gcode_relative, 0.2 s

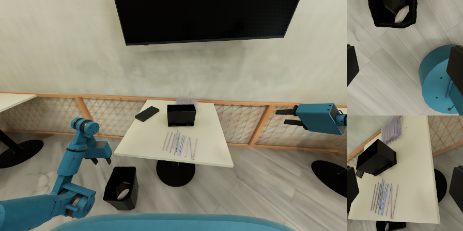R 502 -507 360, 79 34 -50, -7 -77 -63, 72. L 466 424 52, 1 0 -100, 2 -100 0, 72. Base. Camera 57 0 683, 81 1 -58, 1 -100 0

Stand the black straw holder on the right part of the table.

M100 (base) 9.0 -2.6 0.7
